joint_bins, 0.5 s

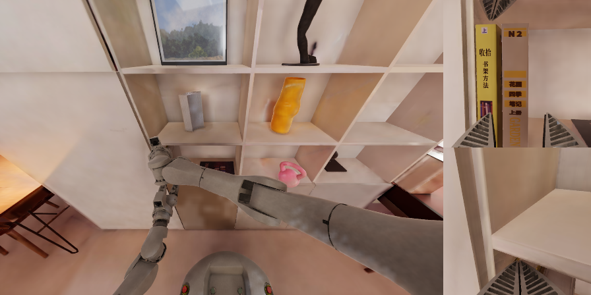R joints -3 19 -72 -64 54 -21 -47, 621 383 295, 82 46 -35, 49 -87 0, 0. L joints 75 22 11 -87 -17 -32 18, 536 325 134, 99 13 0, 13 -99 0, 60. Base. Camera 52 25 717, 81 1 -59, 0 -100 0

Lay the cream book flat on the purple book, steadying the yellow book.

128 131 127 139 128 133 132 0 121 127 128 133 128 131 126 129 128 128 128
